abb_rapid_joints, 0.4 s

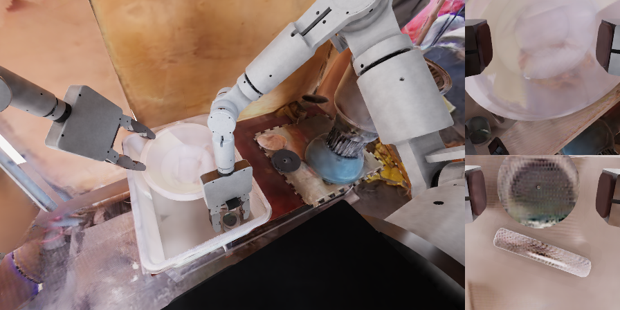R joints -147 -84 -55 100 -45 45 -122, 343 -180 157, -10 1 -100, 9 100 0, 101. L joints -150 -97 139 -89 -44 99 -115, 616 9 383, 25 -39 -88, 64 -61 46, 101. Torso joints 12. Base. Head -29 48. Camera 54 -30 896, 58 -32 -75, -48 -88 0
T_ROB_R: MoveAbsJ [-146.8,-84.0,-55.1,100.3,-44.5,45.0,-122.5], vmax, fine, tool0;
T_ROB_R: g_MoveTo 101.0;
T_ROB_L: MoveAbsJ [-150.3,-96.6,139.4,-89.0,-44.5,99.3,-114.9], vmax, fine, tool0;
T_ROB_L: g_MoveTo 101.4;
Set_torso [12.4];
Set_base [0.0,0.0,0.0];
Set_head [-28.9,48.0];

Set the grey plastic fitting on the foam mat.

T_ROB_R: MoveAbsJ [-148.3,-84.7,-55.8,100.1,-45.2,43.3,-122.0], vmax, fine, tool0;
Set_head [-28.8,48.1];
